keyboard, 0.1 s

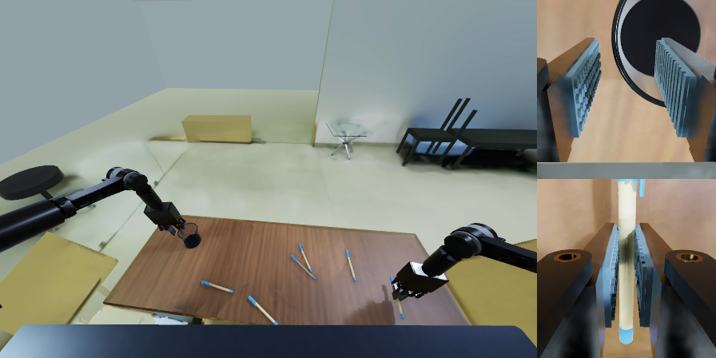R 477 770 256, -1 100 1, 98 1 -20, 8. L -420 713 500, 0 99 16, 100 -1 9, 32. Base. Camera 820, 0 63 78, 100 1 0

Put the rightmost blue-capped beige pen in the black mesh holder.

R> a25 r7 w4 i1 q5 j1 x1 L> d11 r13 s7 k1 q1 l2 z3
